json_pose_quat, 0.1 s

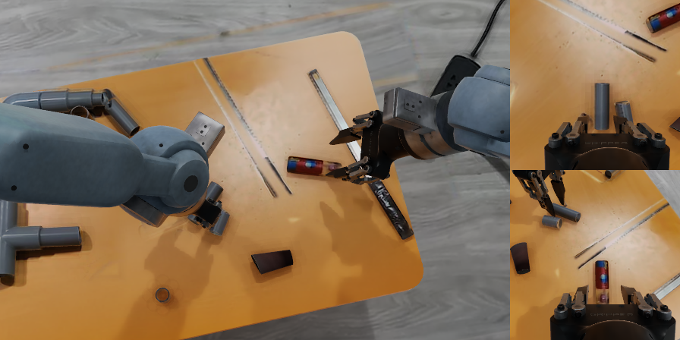R 445 -116 58, 10 52 -85, 99 -17 1, 47. L 382 86 20, 7 -5 -100, -57 -83 0, 37. Camera 130 11 1084, 28 -1 -96, -4 -100 0
{"right": {"position": [0.445, -0.116, 0.058], "rotation": [0.173, -0.736, -0.620, -0.211], "gripper": 0.047}, "left": {"position": [0.382, 0.086, 0.020], "rotation": [0.015, 0.954, -0.295, 0.040], "gripper": 0.037}}

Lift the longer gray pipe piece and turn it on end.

{"right": {"gripper": 0.048}, "left": {"position": [0.383, 0.087, 0.015], "rotation": [0.012, 0.954, -0.296, 0.040], "gripper": 0.031}}
